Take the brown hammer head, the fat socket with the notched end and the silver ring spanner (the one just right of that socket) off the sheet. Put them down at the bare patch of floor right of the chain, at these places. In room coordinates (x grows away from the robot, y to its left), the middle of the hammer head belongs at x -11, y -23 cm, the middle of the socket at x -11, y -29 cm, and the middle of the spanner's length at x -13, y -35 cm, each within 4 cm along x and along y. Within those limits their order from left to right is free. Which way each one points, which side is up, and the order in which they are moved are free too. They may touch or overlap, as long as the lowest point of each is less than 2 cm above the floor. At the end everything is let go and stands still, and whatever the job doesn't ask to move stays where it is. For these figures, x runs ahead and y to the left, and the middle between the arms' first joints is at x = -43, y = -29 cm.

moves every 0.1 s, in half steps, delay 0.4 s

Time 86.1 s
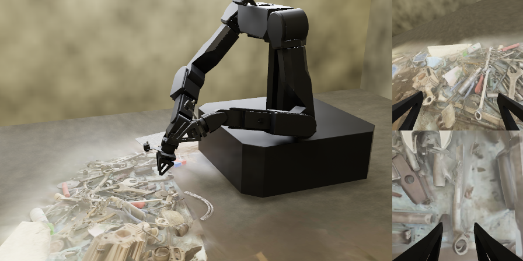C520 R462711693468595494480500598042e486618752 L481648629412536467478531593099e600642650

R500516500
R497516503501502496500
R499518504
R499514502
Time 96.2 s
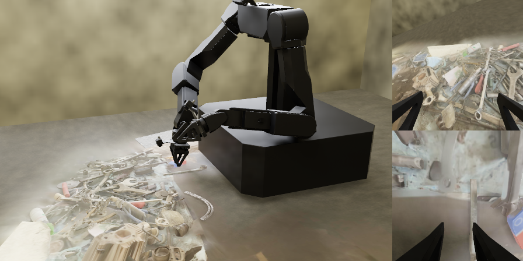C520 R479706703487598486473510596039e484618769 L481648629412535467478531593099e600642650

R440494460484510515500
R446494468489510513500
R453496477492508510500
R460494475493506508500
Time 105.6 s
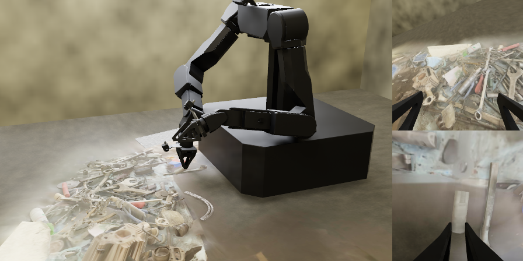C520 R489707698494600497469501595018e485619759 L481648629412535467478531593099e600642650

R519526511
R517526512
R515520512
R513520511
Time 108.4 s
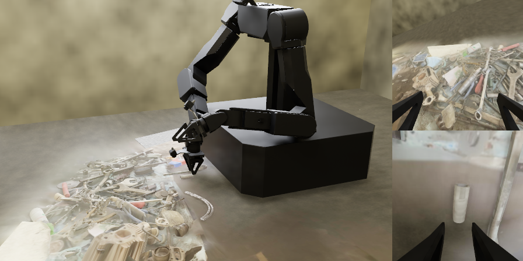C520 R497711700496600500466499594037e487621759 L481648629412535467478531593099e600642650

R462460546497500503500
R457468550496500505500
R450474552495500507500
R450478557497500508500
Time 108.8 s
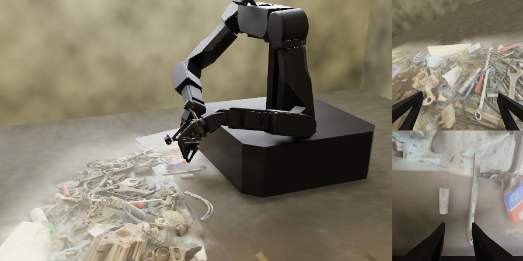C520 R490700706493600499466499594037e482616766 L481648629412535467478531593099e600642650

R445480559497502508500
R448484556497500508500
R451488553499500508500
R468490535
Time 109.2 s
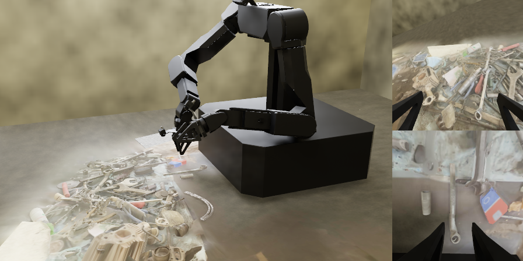C520 R481696718489599497467500594037e478610779 L481648629412535467478531593099e600642650

R476490525
R477490524
R470490532499502504500
R470492532
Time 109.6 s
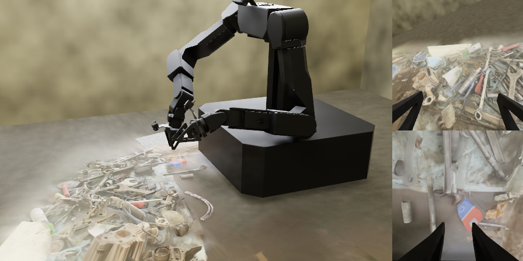C520 R472695727485599496467499594037e476606788 L481648629412535467478531593099e600642650

R477492524
R482492515
R480490514
R479492518
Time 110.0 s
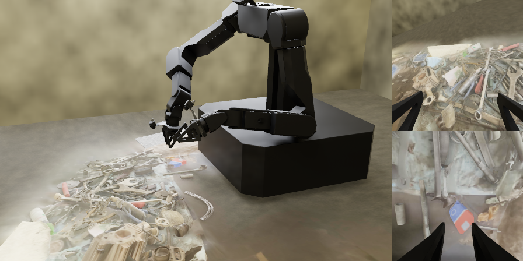C520 R470694730485599494467500594037e476604791 L481648629412535467478531593099e600642650

R477492522
R477494522
R481494517
R485494514
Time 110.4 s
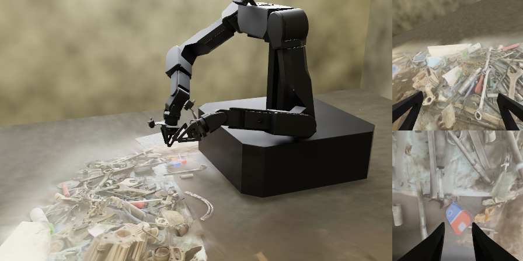C520 R468694732485599493466501594037e476603793 L481648629412535467478531593099e600642650

R488494511
R488494511
R491496507
R497498503
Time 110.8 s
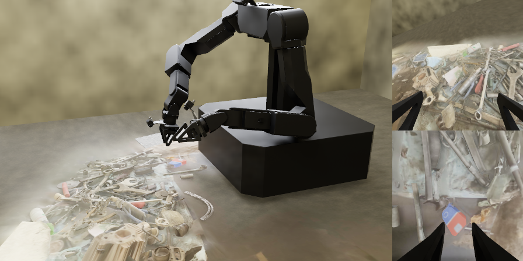C520 R467694734485599494467501594037e476601794 L481648629412535467478531593099e600642650

hold
hold
Le502490471
Le502484452
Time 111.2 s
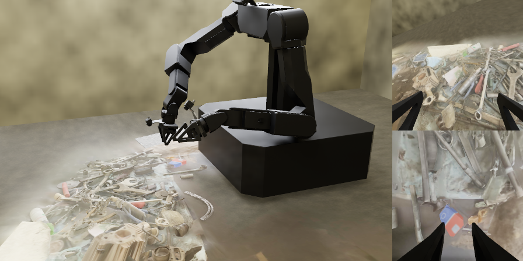C520 R466693735484599494467500594037e475601795 L481648629412535467478531593099e600642650

hold
hold
L496498501
L496498501
L496496499
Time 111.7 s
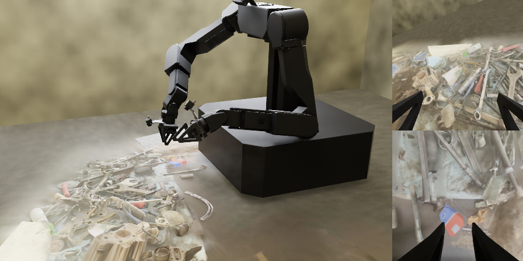C520 R466693735484599494467500594037e475601795 L481648629412535467477531593099e600641646

L496496499
L498496499
L496496499
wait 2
L498498499
L498498499
hold
L495500502502500501500e494500498
L484504515508502503500e486502497
L470510532516504503500e473502497
L457524548524506504500e461504497
L445534565530508504500e450506497
L440542580534508501500e439506499
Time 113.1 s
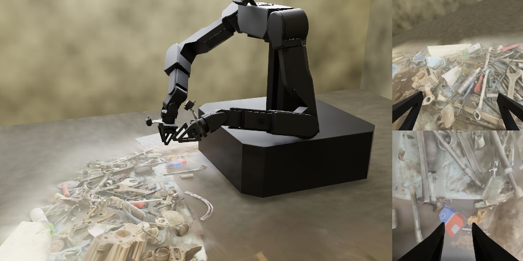C520 R465693735484599494467500594037e475601795 L481648630412535468478529593099e600641644

L434548595539508499500e428506504
L432554607540508495500e420502505
L435560611538506490500e413498505
L441566613535506485500e409494506
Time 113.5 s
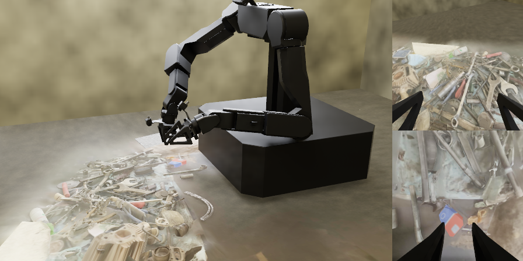C520 R465693735484599494467500594037e475601795 L472652639410537478481510598099e592641642

L451572614532506482500e406488507
L462578607525504477500e404484506
L472584596519502471500e404478508
L482584581513500469500e405474511
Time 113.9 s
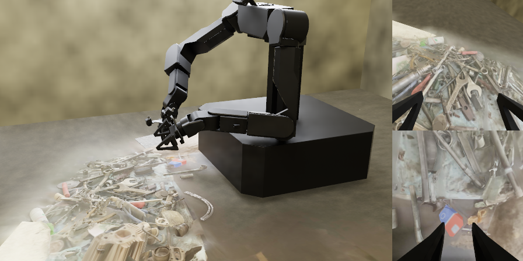C520 R465693735484599494467500594037e475601795 L460662660411545494484481597099e576640642

L492584563505498468500e406468513
L504582542495496466500e411466513
L510576520489494466500e416462515
L509564503487494470500e422462517
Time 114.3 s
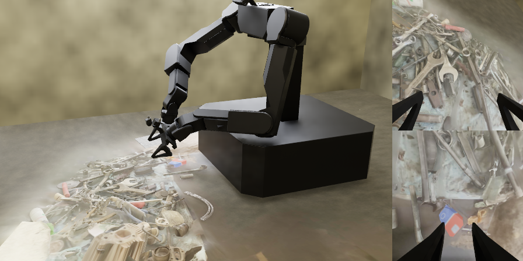C520 R465693735484599494467500594037e475601795 L453678679421561505478464591099e557637642

L509552486482492474500e430462518
L511544470479490476500e437462516
L510532467480492480500e445464517
L505520463480492484500e454468516
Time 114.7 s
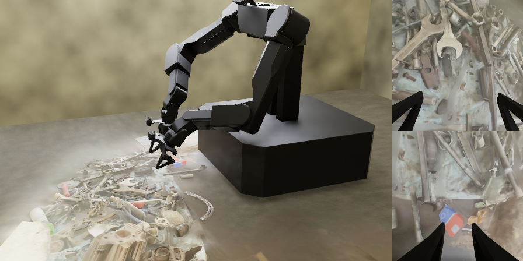C520 R465693735484599494467500594037e475601795 L456694686438579501465472589099e540629644

L503512467483494488500e463474514
L499504478488496492500e472482513
L496500492491498497500e483490513
L496500505e490496511
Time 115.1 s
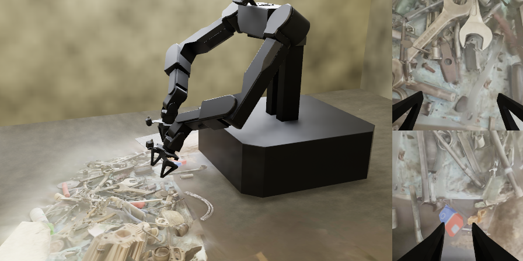C520 R465693735484599494467500594037e475601795 L459703679454588486454490588099e529622646

L495500513
L495498513
L495496509
L494496511
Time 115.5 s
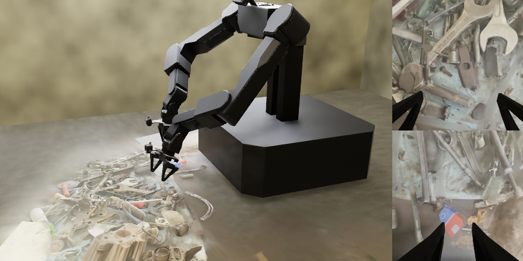C520 R465693735484599494467500594037e475601795 L460705673459588477451500587099e525619647

L494496511
L496496511
L496498511
L496498511
L496498511
L496498511
L496498511
L496498511
L497498509
L496498505
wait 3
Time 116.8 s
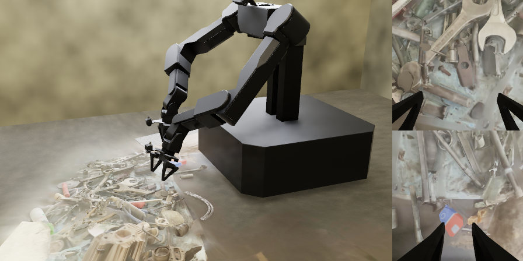C520 R465693735484599494467500594037e475601795 L460704674459588477451500587099e524619647

hold
L497506501503498499460
L494510500504498499460
L491512497504496501465
L492512493504494499485
L494514494504494499500
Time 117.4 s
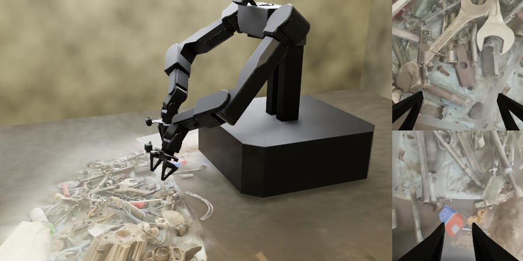C520 R465693735484599494467500594037e475601795 L460705674459588477451500587092e524619648

L498510495
L499510497503496499500
L498514499504496499500
L496516499506494500500
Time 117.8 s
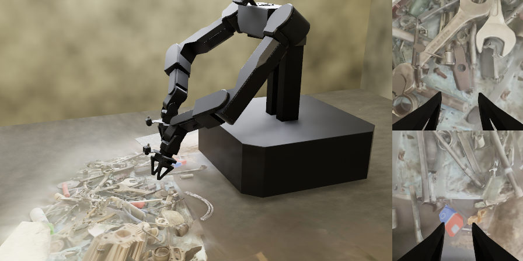C520 R465693735484599494467500594037e475601795 L458707674459589479450497586048e523619650

L499518496504494499500
L500520494504494499500
L501516496504496499500
L503516497
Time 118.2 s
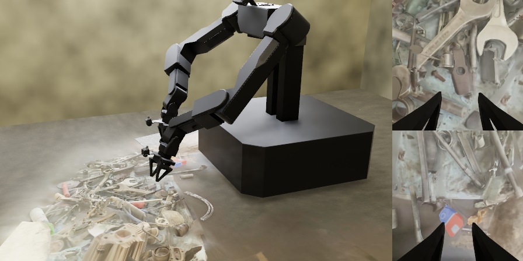C520 R465693735484599494467500594037e475601795 L456708674459589480448496585048e523619651

L501518496
L501520498
L501520496
L504520495
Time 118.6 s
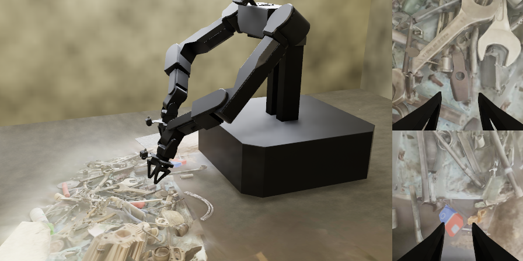C520 R465693735484599494467500594037e475601795 L455710673459589481446493584048e522619653

L506516494
L506514496
L504512499
L504514499
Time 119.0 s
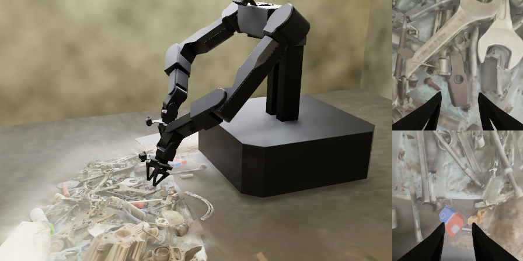C520 R465693735484599494467500594037e475601795 L453713673459589482446492584048e521619655

L504514499
L505514498
L503514497
L503514497
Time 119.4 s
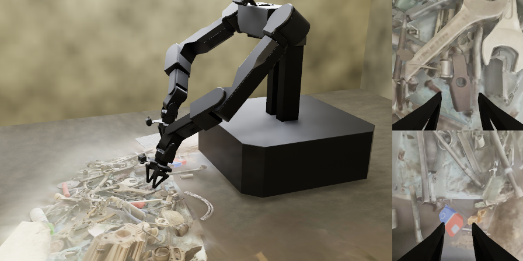C520 R465693735484599494467500594037e475601795 L453714672459589481446493584048e520619657

L503512497
L503510497
L501510496
L501510496
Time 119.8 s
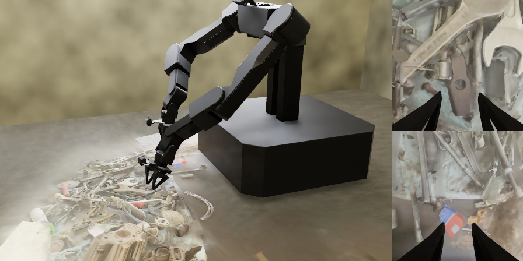C520 R465693735484599494467500594037e475601795 L452716672459589482446492584048e520618660

L501508496
L499508496
L499508496
L500500500
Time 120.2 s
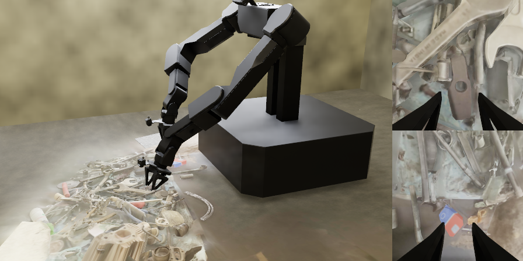C520 R465693735484599494467500594037e475601795 L452718672459589482446492584048e519618662

L500500500
hold
L502502494
hold
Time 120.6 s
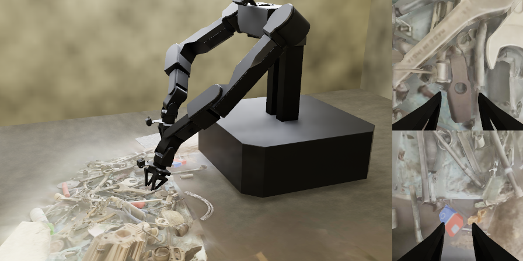C520 R465693735484599494467500594037e475601795 L452718672460590481445493583049e518618665

L502500494500500500492
L505502493500500500492
L503502492500500500460
L504502495500500500460
L503502492500500500469
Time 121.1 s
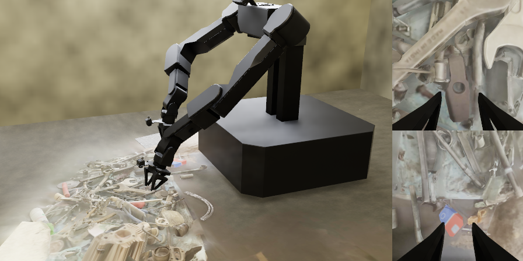C520 R465693735484599494467500594037e475601795 L452718672460590482445493583047e518618665

L503502492500500500469
L503502492500500500469
L500492494
L498482493
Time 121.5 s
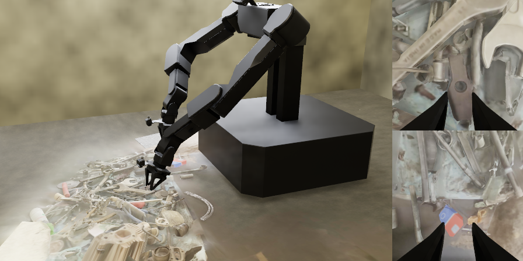C520 R465693735484599494467500594037e475601795 L452718673460590482446493584031e518618665

L494474494
L493468491
L503454497
L514442503
L537456515506508500490
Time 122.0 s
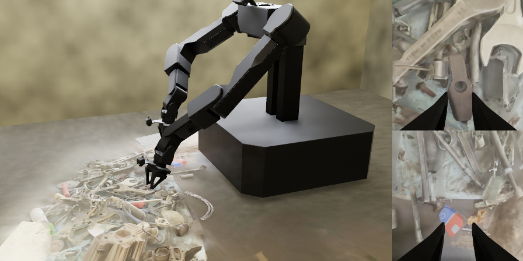C520 R465693735484599494467500594037e475601795 L452717673461590481445493583031e518618662

L558474523508510494490
L570486525508510490490
L581500523510514484490
L585504518509516480490
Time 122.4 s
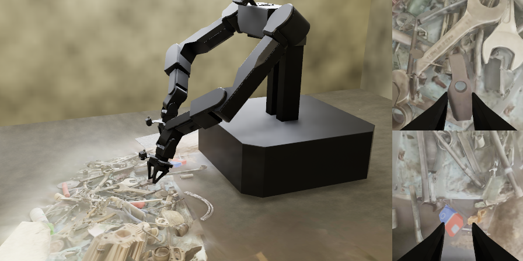C520 R465693735484599494467500594037e475601795 L455709672462590480445495583031e522618652

L580500507507514481490
L578500507507514479490
L579500511508514477490
L571500508507514481490
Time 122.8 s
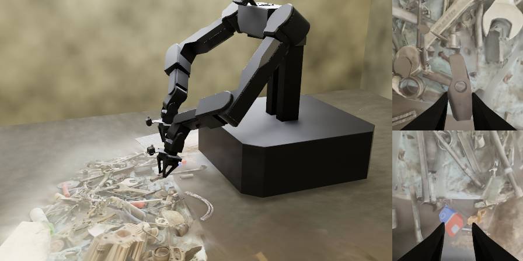C520 R465693735484599494467500594037e475601795 L467705676469594487450496587031e526618643

L564502506505512485490
L567506503505512485490
L567508503505510485490
L545506499503506491490
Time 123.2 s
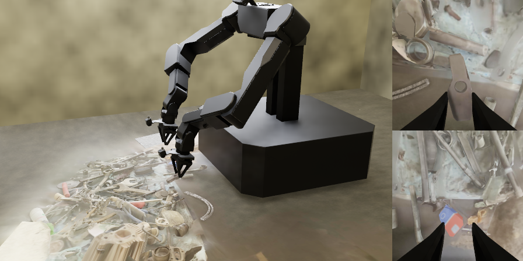C520 R465693735484599494467500594037e475601795 L483707679484598494458499591031e529618637

L534516501
L533526503501502496490
L540532506502502494490
L532526501
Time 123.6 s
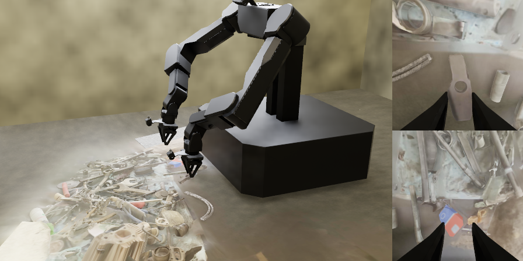C520 R465693735484599494467500594037e475601795 L494708680494600498465500594031e531617634

L520522497
L515522495
L517522495
L515518499
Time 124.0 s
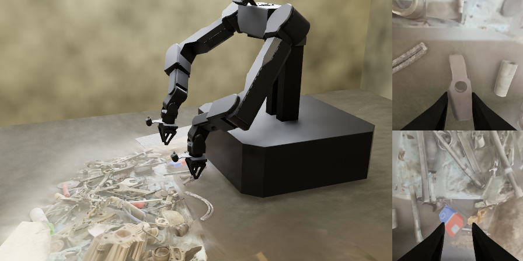C520 R465693735484599494467500594037e475601795 L499711682496600499467499594031e532619634

L515520501
L516524503
L516526503
L516522503
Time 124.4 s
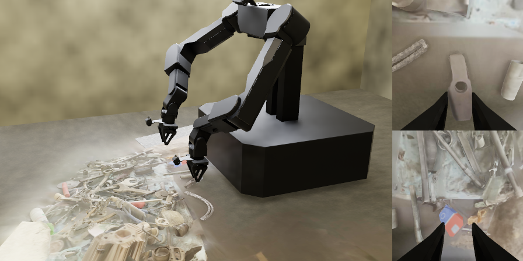C520 R465693735484599494467500594037e475601795 L500714681496600499466500594031e533620635

L516518502
L516514502
L516514502
L516514502
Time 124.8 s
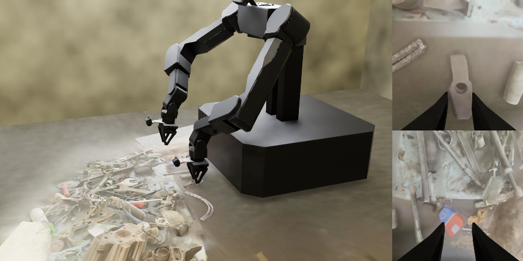C520 R465693735484599494467500594037e475601795 L500715681496600499466499594030e534620635

L516514502
L516514502
L515514501
L516514502
L516512502499500497519
L515510501499500497519
L515502501499502497517
L514492503
L509474503
L508458503
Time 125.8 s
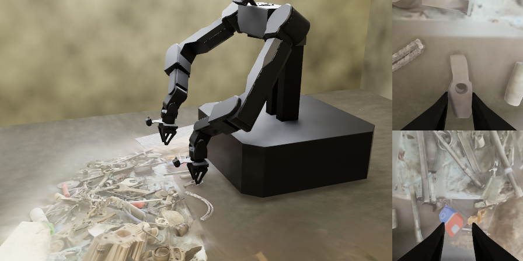C520 R465693735484599494467500594037e475601795 L500716681496600499466500594045e534621636

L497432497503500499500
L491414484503500497500
L478418484
L471426486504500499500
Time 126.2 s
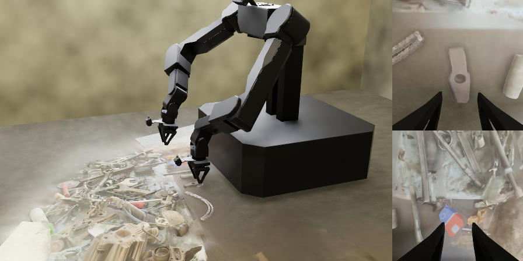C520 R465693735484599494467500594037e475601795 L502712684497600499467500594047e533619635

L479458488
L482482485
L493496485
L491498484
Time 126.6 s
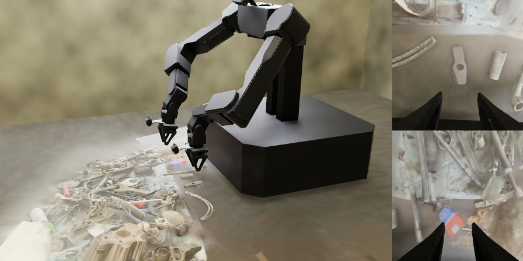C520 R465693735484599494467500594037e475601795 L499699682500600500467500595047e530614630

L492498482
L495500483
L501502490
L502502488
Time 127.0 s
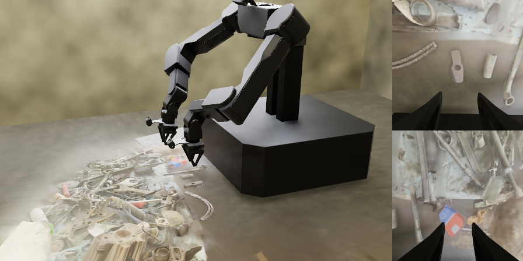C520 R465693735484599494467500594037e475601795 L496695682500600501468499595047e527610629

L501500490
L501500490
L501500490
L501500490
L501500490
L501502490
L503502491
L502502494
L501500496
hold
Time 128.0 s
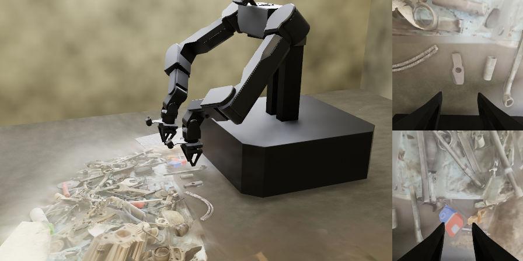C520 R465693735484599494467500594037e475601795 L495694681500600501467499595047e527609629

hold
hold
hold
hold
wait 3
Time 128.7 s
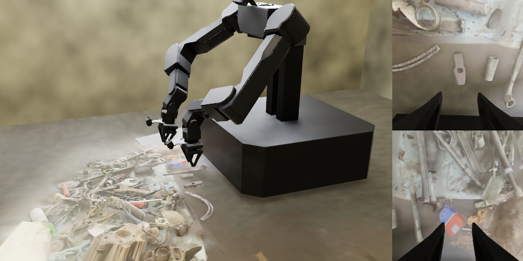C520 R465693735484599494467500594037e475601795 L495695680500600500467500594047e527609628

hold
hold
hold
hold
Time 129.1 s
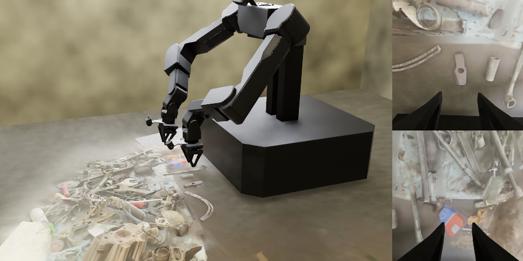C520 R465693735484599494467500594037e475601795 L495695679500600500467500594047e527609628

hold
hold
hold
hold
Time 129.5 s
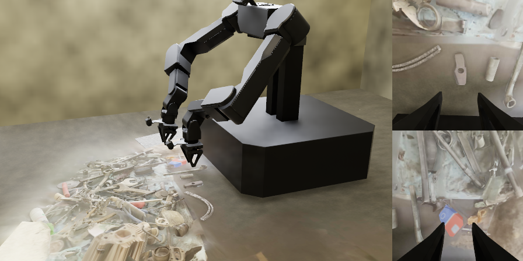C520 R465693735484599494467500594037e475601795 L495695679500600500467500594047e527609628

hold
hold
hold
hold
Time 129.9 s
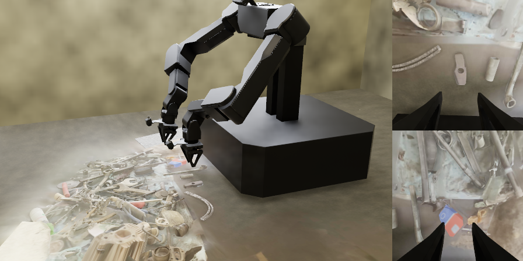C520 R465693735484599494467500594037e475601795 L495695679500600500467500594047e527609628

done
